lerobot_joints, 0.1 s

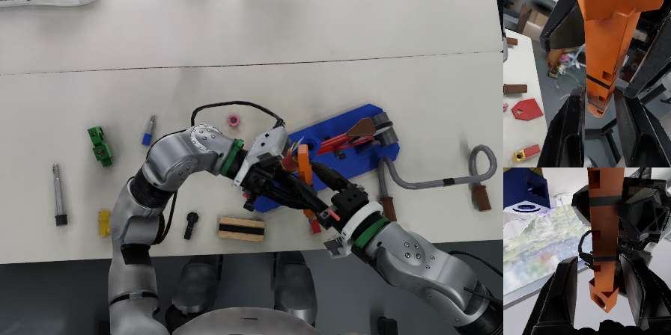R joints -10 -103 -24 -38 -40 -29 12, 255 -73 275, 65 65 -38, -57 76 31, 30. L joints -71 25 -23 9 -65 69 -59, 224 -78 242, -42 -90 -11, -76 29 58, 18. Camera 176 -7 862, 15 2 -99, 3 -100 -1
{"right_j1.pos": -9.8, "right_j2.pos": -103.1, "right_j3.pos": -24.3, "right_j4.pos": -38.2, "right_j5.pos": -40.0, "right_j6.pos": -28.5, "right_j7.pos": 12.2, "right_grip.pos": 37, "left_j1.pos": -70.9, "left_j2.pos": 25.0, "left_j3.pos": -22.7, "left_j4.pos": 8.8, "left_j5.pos": -65.4, "left_j6.pos": 69.4, "left_j7.pos": -58.6, "left_grip.pos": 22}

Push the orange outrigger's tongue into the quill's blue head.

{"right_j1.pos": -9.9, "right_j2.pos": -102.9, "right_j3.pos": -24.5, "right_j4.pos": -39.0, "right_j5.pos": -40.1, "right_j6.pos": -28.3, "right_j7.pos": 12.5, "right_grip.pos": 36, "left_j1.pos": -70.9, "left_j2.pos": 25.0, "left_j3.pos": -22.7, "left_j4.pos": 8.8, "left_j5.pos": -65.4, "left_j6.pos": 69.4, "left_j7.pos": -58.6, "left_grip.pos": 0}
